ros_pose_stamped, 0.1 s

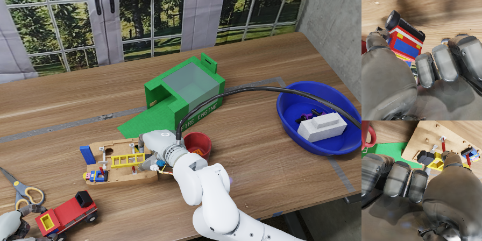R 494 41 107, 16 28 -95, -96 29 -7, 29, tips -57 -143 233, -54 -183 235, -23 -142 136, -2 -144 133, 17 -151 126. L 388 305 71, 6 -53 -84, 96 28 -10, 52, tips -83 133 221, -85 198 222, -45 148 126, -24 150 123, -4 157 116. Camera 39 67 852, 59 -17 -79, -28 -96 0
right_pose: {position: {x: 0.4942, y: 0.0409, z: 0.1068}, orientation: {x: -0.593, y: 0.788, z: 0.066, w: 0.150}}
right_gripper: {position: 0.0291}
right_thumb: {thumb_x: -0.0567, thumb_y: -0.1427, thumb_z: 0.2332}
right_index: {index_x: -0.0544, index_y: -0.1826, index_z: 0.2351}
right_middle: {middle_x: -0.0231, middle_y: -0.1425, middle_z: 0.1363}
right_ring: {ring_x: -0.0021, ring_y: -0.1440, ring_z: 0.1330}
right_little: {little_x: 0.0172, little_y: -0.1507, little_z: 0.1256}
left_pose: {position: {x: 0.3884, y: 0.3050, z: 0.0711}, orientation: {x: 0.566, y: 0.776, z: -0.206, w: 0.190}}
left_gripper: {position: 0.0517}
left_thumb: {thumb_x: -0.0828, thumb_y: 0.1329, thumb_z: 0.2210}
left_index: {index_x: -0.0848, index_y: 0.1982, index_z: 0.2221}
left_middle: {middle_x: -0.0450, middle_y: 0.1482, middle_z: 0.1258}
left_ring: {ring_x: -0.0239, ring_y: 0.1502, ring_z: 0.1233}
left_little: {little_x: -0.0044, little_y: 0.1571, little_z: 0.1160}

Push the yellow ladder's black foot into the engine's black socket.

right_gripper: {position: 0.0161}
right_thumb: {thumb_x: -0.0571, thumb_y: -0.1421, thumb_z: 0.2333}
right_index: {index_x: -0.0547, index_y: -0.1835, index_z: 0.2352}
right_middle: {middle_x: -0.0231, middle_y: -0.1425, middle_z: 0.1362}
left_pose: {position: {x: 0.3759, y: 0.2995, z: 0.0599}, orientation: {x: 0.569, y: 0.773, z: -0.207, w: 0.189}}
left_gripper: {position: 0.0060}
left_thumb: {thumb_x: -0.0829, thumb_y: 0.1323, thumb_z: 0.2210}
left_index: {index_x: -0.0847, index_y: 0.1981, index_z: 0.2221}
left_ring: {ring_x: -0.0239, ring_y: 0.1503, ring_z: 0.1231}
